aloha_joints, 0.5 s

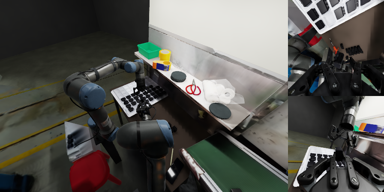R joints -28 -124 -121 66 95 -22, 407 240 257, 39 92 0, 86 -36 36, 25. L joints -63 -88 -100 -106 71 -37, 420 268 262, -19 -47 -86, 92 -38 0, 70. Camera 74 -312 972, 37 59 -71, 85 -53 0
[-1.099, -1.534, -1.754, -1.849, 1.243, -0.647, 0.80, -0.480, -2.165, -2.116, 1.145, 1.652, -0.388, 0.29]

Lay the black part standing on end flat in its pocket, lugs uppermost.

[-1.232, -1.411, -1.841, -1.614, 1.416, -0.841, 0.80, -0.487, -2.168, -2.113, 1.145, 1.658, 0.765, 0.00]
